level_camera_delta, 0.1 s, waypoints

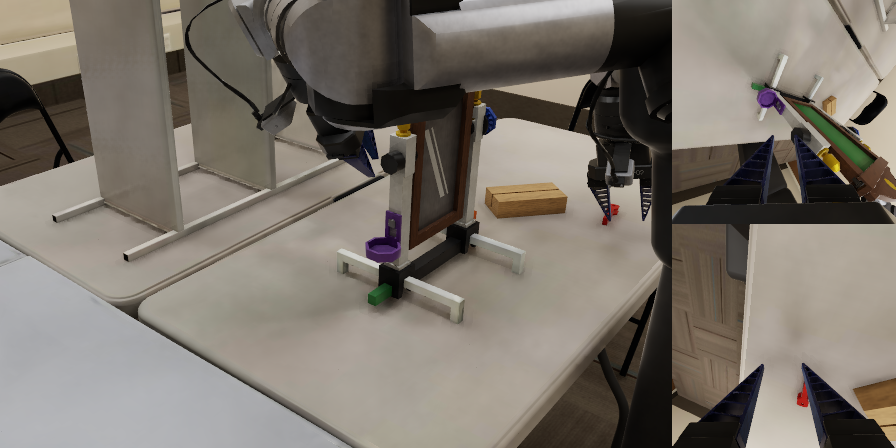R 524 593 1206, 19 97 -12, -89 22 41, 55. L 48 392 964, 34 86 37, 18 -45 87, 32. Camera 640, 0 45 89, 100 0 0

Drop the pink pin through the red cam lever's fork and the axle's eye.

R495500530521505503501 L500500500500500500501
